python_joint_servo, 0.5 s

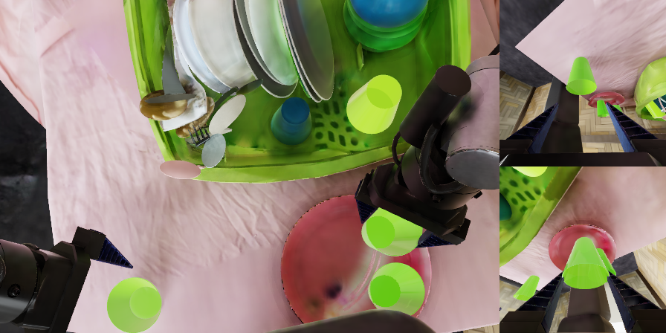R joints -56 -81 54 -127 -100 79 5, 208 -203 141, -21 16 -97, -60 -80 0, 77. L joints -40 93 -49 -126 117 62 -4, 192 185 150, -24 -46 -85, 87 -49 2, 98. Camera 182 1 974, 18 -4 -98, -21 -98 0
right.servo_j([-0.975, -1.418, 0.939, -2.224, -1.744, 1.373, 0.089])
right.gripper.move(0.077)
left.servo_j([-0.696, 1.618, -0.856, -2.202, 2.035, 1.083, -0.070])
left.gripper.move(0.098)

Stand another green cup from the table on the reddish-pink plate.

right.servo_j([-0.948, -1.410, 0.914, -2.223, -1.733, 1.387, 0.091])
right.gripper.move(0.036)
left.servo_j([-0.706, 1.602, -0.863, -2.197, 2.025, 1.101, -0.088])
